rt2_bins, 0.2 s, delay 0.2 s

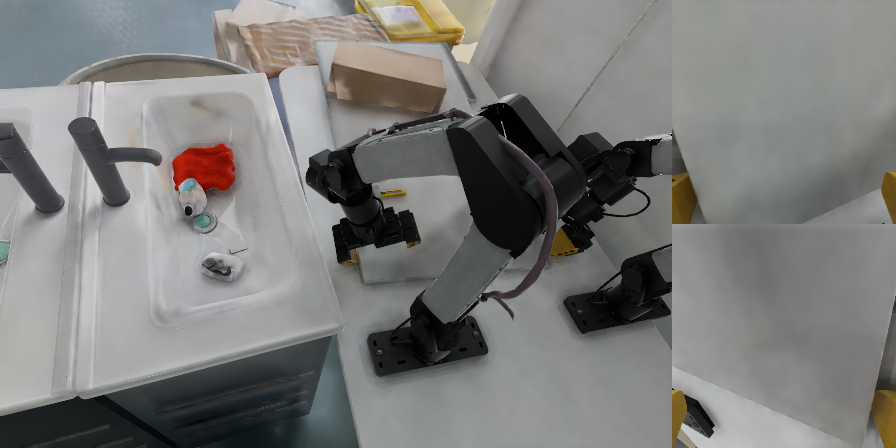R 150 -86 37, -9 51 -85, -21 -85 -49, 94. L 187 227 31, -4 -41 -91, -9 -91 41, 94. Camera -171 467 663, 55 -22 -81, -22 -97 11

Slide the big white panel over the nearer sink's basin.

0 125 130 137 134 118 127 0 131 127 137 125 124 128 0
